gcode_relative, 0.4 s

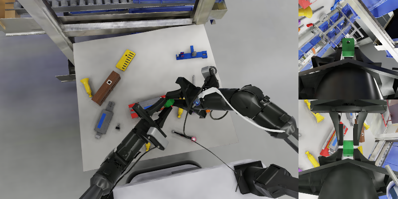R 308 -25 173, 33 64 -70, 58 44 68, 24. L 294 4 167, 63 -78 -4, 58 44 68, 24. Camera 161 84 750, 27 -6 -96, -19 -98 1

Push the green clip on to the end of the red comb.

T1 G91 G1 X0.0 Y0.0 Z0.0 A0.0 B0.0 C0.0 S38.6
T2 G91 G1 X0.1 Y0.0 Z-0.4 A0.0 B0.0 C0.0 S0.0
